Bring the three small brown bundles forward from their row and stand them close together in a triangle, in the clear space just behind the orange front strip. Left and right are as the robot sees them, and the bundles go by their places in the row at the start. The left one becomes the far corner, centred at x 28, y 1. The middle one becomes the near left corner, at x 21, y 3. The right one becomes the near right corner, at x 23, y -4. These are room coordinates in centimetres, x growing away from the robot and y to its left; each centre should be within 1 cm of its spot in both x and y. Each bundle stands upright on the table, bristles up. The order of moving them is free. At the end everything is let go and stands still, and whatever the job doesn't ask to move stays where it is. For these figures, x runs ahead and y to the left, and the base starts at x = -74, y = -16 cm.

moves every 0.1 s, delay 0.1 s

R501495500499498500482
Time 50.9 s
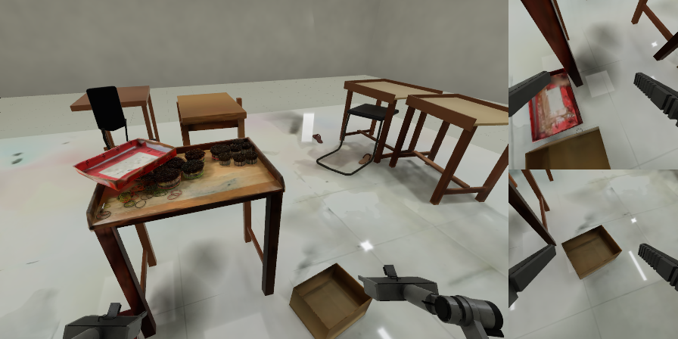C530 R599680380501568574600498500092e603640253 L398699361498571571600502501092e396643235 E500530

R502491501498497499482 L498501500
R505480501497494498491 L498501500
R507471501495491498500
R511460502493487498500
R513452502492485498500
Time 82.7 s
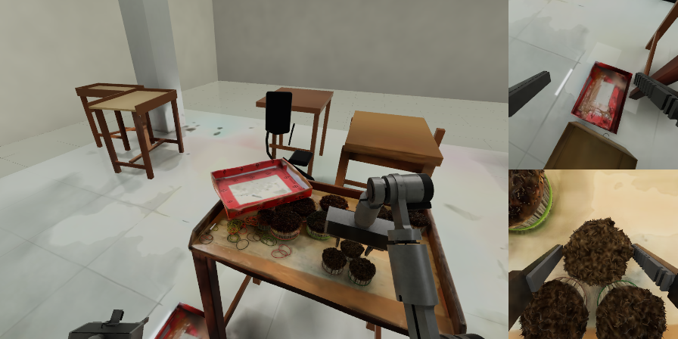C530 R566642376517591537591500459074e566615296 L395708365499571570600503499092e392643240 E500530

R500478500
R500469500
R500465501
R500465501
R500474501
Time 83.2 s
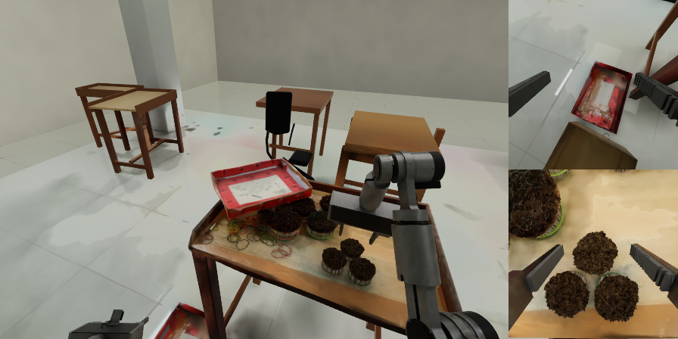C530 R567628376517591537591500458074e566608301 L395708365499571570600503499092e392643240 E500530

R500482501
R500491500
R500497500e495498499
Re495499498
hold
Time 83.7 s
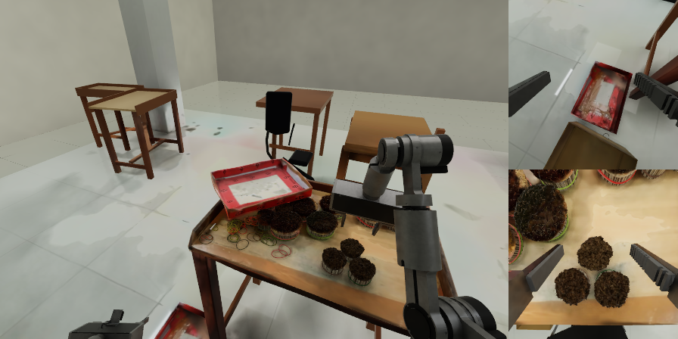C530 R567622376517591537591500458074e565603304 L395708365499571570600503499092e392643240 E500530

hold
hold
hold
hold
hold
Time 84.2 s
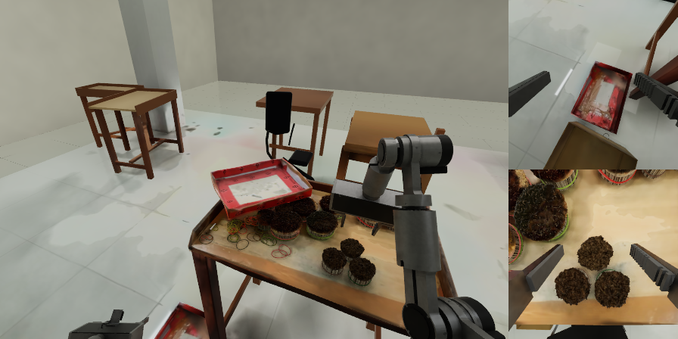C530 R567622376517591537591500458074e565603304 L395708365499571570600503499092e392643240 E500530

hold
hold
hold
hold
hold
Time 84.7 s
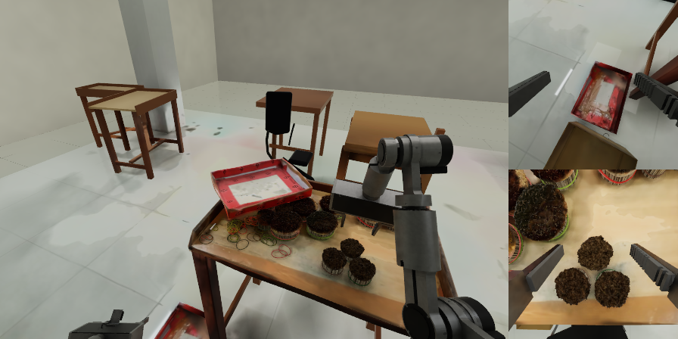C530 R567622376517592537591500458074e565603304 L395708365499571570600503499092e392643240 E500530

hold
hold
hold
hold
hold
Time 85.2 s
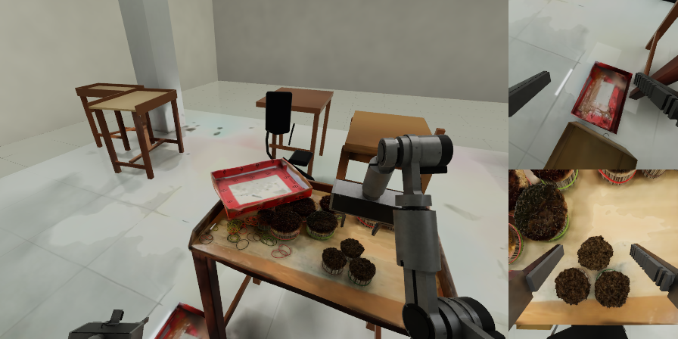C530 R567622376517591537591500458074e565603304 L395708365499571570600503499092e392643240 E500530

done
